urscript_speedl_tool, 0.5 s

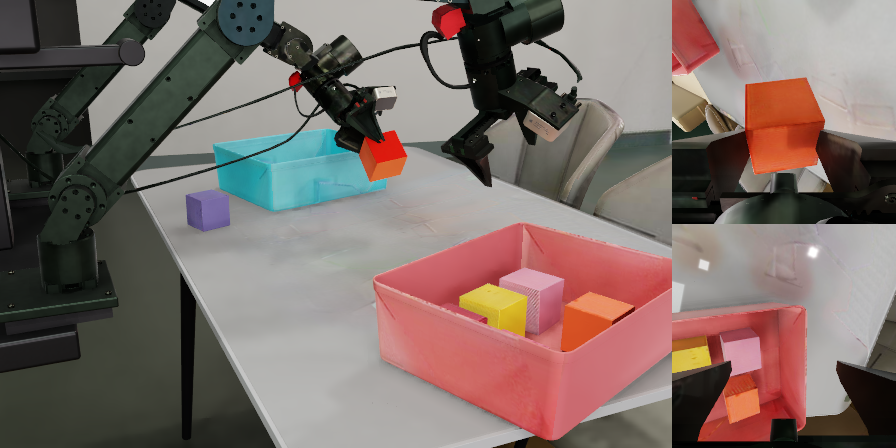R 221 199 892, 31 90 29, 69 -43 59, 96. L 72 262 1252, 63 67 -39, -19 62 76, 52. Camera 415, 0 31 95, 100 0 0

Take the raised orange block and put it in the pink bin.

speedl(in_tool([0.106, 0.026, -0.025, -0.16, 0.66, 0.23]), a=5) # right
rq_move(2) # right
speedl(in_tool([0.005, -0.102, 0.028, 0.72, -0.10, -0.08]), a=5) # left
rq_move(226) # left
